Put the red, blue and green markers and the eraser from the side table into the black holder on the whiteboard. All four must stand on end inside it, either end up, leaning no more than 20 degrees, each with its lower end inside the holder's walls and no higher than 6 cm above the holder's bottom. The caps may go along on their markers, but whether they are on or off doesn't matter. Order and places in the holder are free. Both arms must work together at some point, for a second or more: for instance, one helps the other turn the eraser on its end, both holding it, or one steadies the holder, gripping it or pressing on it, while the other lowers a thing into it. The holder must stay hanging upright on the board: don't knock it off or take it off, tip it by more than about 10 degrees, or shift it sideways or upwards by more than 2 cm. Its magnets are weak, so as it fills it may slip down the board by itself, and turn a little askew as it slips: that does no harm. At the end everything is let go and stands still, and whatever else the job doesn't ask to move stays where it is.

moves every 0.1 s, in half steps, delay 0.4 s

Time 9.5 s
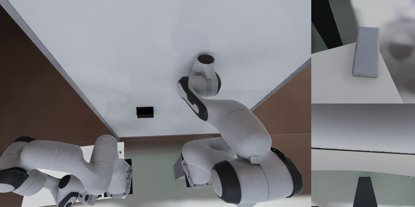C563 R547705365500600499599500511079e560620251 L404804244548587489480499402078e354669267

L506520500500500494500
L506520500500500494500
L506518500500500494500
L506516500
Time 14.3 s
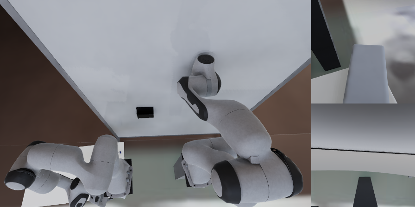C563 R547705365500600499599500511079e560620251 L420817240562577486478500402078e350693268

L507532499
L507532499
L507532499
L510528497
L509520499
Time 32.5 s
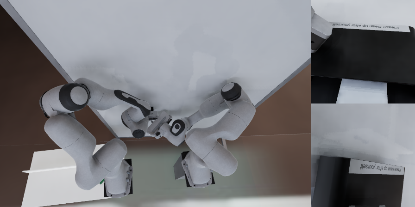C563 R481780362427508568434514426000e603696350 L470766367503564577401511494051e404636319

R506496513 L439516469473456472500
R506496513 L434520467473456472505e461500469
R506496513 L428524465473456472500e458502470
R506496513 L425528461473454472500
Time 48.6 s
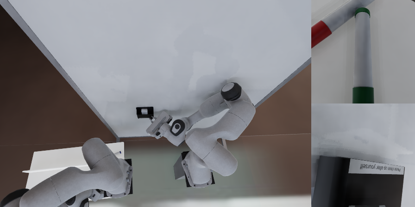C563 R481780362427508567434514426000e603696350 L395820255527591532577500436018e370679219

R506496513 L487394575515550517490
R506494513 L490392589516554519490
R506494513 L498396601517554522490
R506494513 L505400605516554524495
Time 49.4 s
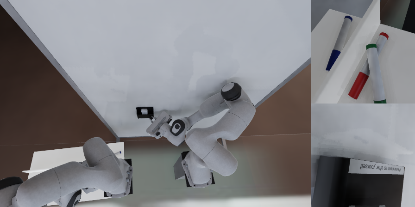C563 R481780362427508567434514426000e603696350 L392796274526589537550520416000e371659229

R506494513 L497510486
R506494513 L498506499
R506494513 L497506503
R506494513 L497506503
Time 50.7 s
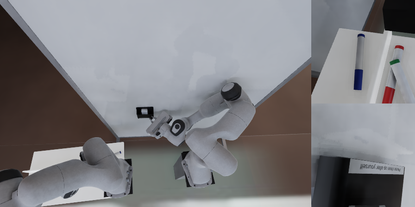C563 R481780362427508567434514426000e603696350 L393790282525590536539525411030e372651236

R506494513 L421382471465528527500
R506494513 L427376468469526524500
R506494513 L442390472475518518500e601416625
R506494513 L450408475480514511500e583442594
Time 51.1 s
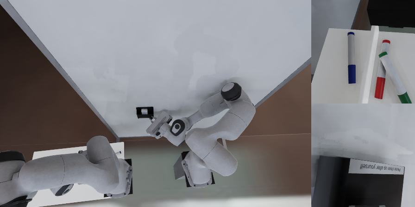C563 R481780362427508567434514426000e603696350 L387783278525594522526516405058e374642252

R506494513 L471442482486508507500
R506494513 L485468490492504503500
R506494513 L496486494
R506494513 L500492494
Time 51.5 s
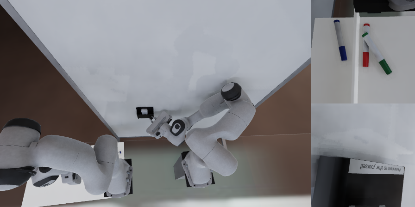C563 R481780362427508567434514426000e603696350 L377767274517598507512505401058e384629271

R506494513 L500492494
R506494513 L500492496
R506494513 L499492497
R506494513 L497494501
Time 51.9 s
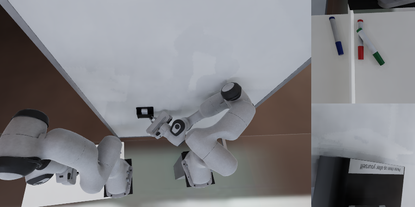C563 R481780362427508567434514426000e603696350 L375764273516599504509503400058e389626276

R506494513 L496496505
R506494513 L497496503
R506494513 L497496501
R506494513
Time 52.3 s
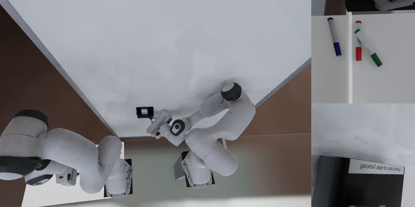C563 R481780362427508567434514426000e603696350 L376764272517599503510501401058e389626277

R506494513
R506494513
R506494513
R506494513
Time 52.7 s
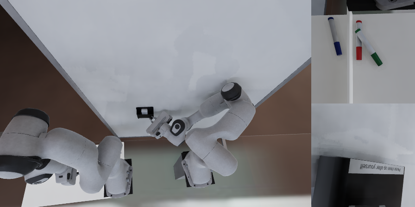C563 R481780362427508567434514426000e603696350 L375764272516599503510501401058e389626277

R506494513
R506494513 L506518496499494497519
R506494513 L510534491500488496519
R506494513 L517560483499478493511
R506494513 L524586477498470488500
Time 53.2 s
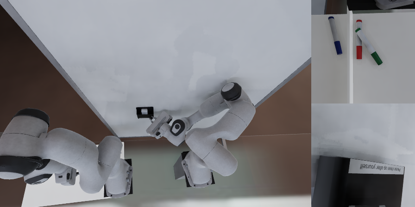C563 R481780362427508567434514426000e603696350 L375763272516599503510501401058e389626277

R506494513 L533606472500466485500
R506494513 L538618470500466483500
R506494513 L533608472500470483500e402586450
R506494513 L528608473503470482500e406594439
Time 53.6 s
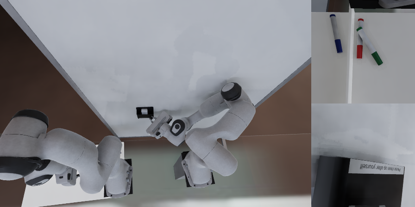C563 R481780362427508567434514426000e603696350 L375766271516599504519501402078e386628275

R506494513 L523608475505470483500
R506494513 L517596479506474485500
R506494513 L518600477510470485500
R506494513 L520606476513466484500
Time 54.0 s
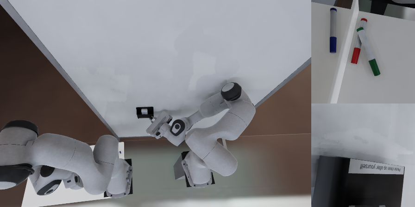C563 R481780362427508567434514426000e603696350 L380779267521597507536498407078e375636268

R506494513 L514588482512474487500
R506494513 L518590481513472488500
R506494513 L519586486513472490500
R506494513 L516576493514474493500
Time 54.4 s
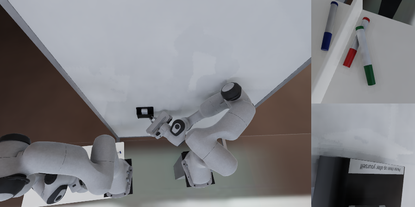C563 R481780362427508567434514426000e603696350 L382790263526596512550498413078e367646258

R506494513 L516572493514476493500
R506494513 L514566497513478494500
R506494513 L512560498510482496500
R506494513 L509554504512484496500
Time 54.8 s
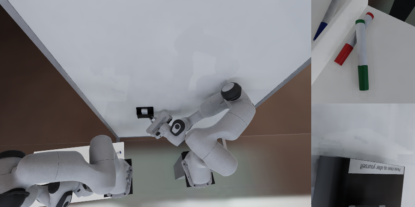C563 R481780362427508567434514426000e603696350 L385799259529594520562497421078e364656247

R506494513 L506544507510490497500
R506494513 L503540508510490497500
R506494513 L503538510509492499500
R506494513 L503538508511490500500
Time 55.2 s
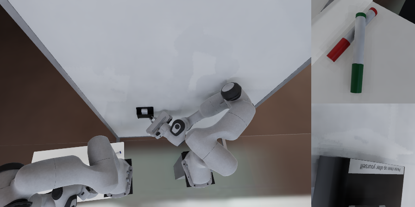C563 R481780362427508567434514426000e603696350 L387805256529592525569497428078e363663239

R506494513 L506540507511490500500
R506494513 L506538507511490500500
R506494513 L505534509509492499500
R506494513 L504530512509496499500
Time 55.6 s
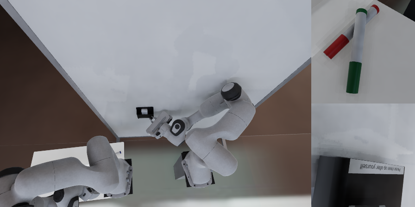C563 R481780362427508567434514426000e603696350 L388807256529592527572497430078e363666235

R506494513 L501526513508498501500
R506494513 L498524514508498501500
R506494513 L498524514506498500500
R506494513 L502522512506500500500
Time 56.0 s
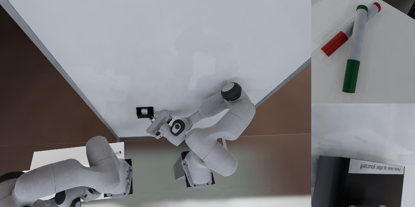C563 R481780362427508567434514426000e603696350 L389809255529591529574498433078e364669232

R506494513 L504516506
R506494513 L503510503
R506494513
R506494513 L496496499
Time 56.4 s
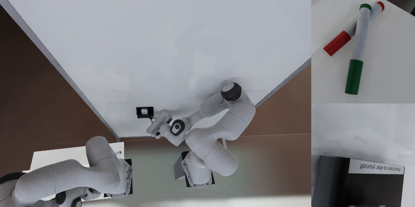C563 R481780362427508567434514426000e603696350 L388811256528591531575499434078e364671231

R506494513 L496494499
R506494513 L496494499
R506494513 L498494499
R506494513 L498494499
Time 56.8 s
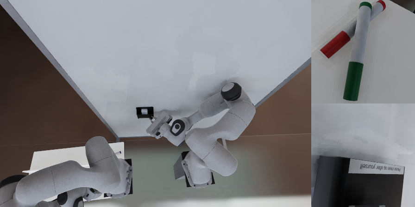C563 R481780362427508567434514426000e603696350 L389813256529590533575500434078e364673230

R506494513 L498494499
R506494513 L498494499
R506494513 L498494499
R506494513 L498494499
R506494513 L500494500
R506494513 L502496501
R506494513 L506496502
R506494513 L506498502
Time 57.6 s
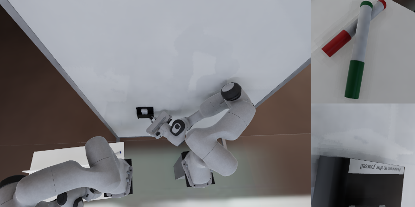C563 R481780362427508567434514426000e603696350 L388812256528590533575501434078e364673230

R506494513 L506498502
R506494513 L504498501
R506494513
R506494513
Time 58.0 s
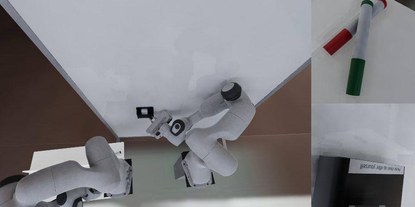C563 R481780362427508567434514426000e603696350 L388812256528590533575501434078e364673230

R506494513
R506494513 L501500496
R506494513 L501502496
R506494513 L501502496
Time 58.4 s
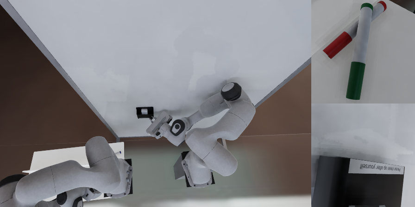C563 R481780362427508567434514426000e603696350 L388812257528590533574501433078e364673230

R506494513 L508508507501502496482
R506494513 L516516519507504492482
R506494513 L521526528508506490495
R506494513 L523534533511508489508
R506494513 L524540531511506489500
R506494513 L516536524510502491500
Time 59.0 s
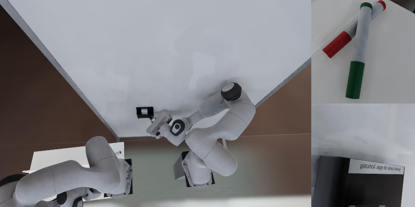C563 R481780362427508567434514426000e603696350 L389812257529590532574500433051e363673231

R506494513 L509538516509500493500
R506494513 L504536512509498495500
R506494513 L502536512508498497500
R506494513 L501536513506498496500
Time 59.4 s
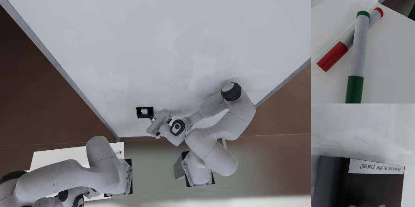C563 R481780362427508567434514426000e603696350 L392814261534589532571499429058e361676233

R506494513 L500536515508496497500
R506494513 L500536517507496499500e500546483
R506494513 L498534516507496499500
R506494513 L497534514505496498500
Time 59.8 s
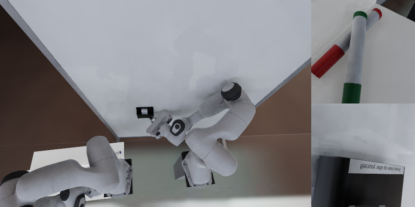C563 R481780362427508567434514426000e603696350 L394816261535588533570499429058e360679234

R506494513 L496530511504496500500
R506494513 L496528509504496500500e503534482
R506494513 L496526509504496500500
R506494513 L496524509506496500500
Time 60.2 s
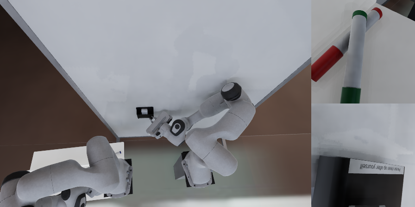C563 R481780362427508567434514426000e603696350 L394817262536587533570499429058e360680234

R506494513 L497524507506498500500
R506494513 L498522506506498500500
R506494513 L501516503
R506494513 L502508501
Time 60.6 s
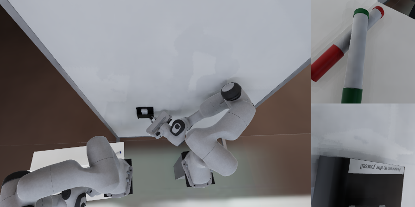C563 R481780362427508567434514426000e603696350 L394818263536587533570498429058e360682233

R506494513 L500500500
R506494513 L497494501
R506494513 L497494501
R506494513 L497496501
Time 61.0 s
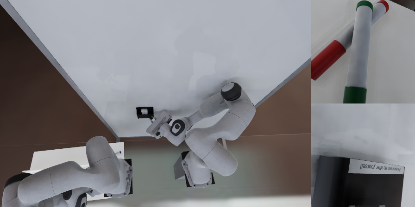C563 R481780362427508567434514426000e603696350 L394821263535587535571500430058e360685232

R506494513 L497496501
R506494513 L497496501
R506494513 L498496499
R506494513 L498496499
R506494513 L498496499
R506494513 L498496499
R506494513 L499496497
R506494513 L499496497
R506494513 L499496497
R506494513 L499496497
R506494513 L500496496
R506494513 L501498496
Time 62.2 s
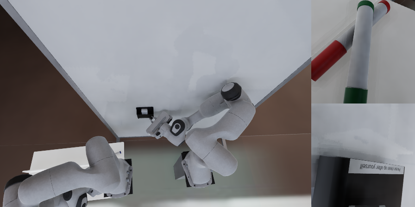C563 R481780362427508567434514426000e603696350 L394821264535586536571501430058e360685231

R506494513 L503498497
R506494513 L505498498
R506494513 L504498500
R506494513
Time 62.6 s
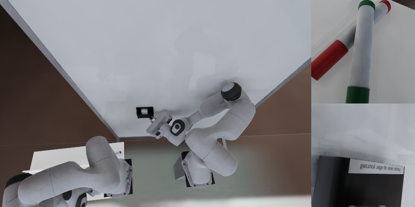C563 R481780362427508567434514426000e603696350 L393821264535587536571501430058e360685231

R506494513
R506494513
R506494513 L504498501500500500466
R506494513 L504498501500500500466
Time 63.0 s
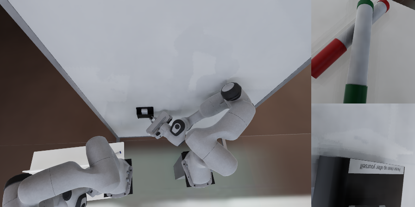C563 R481780362427508567434514426000e603696350 L393821263535587536571500430058e360685231

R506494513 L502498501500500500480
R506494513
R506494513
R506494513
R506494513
